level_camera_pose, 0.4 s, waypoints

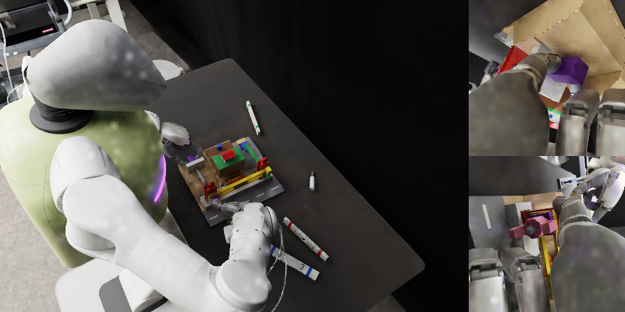R -52 956 521, -85 40 34, -49 -83 -26, 62, tips -49 -56 204, -45 -128 202, -20 -74 103, 1 -77 96, 20 -84 87. L -147 953 698, 38 86 -34, 80 -12 58, 19, tips -43 79 197, -42 108 198, -20 74 102, 0 76 96, 18 82 86. Camera 1023, 0 80 60, 100 0 0
R487739380415540534451417474062t500500500i500500500m500500500r500500500l500500500 L463738425538586466580488558019t500500500i500500500m500500500r500500500l500500500

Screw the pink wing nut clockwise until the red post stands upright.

R487739381437562546423452458064 L463738425538586466580488558000t500499500
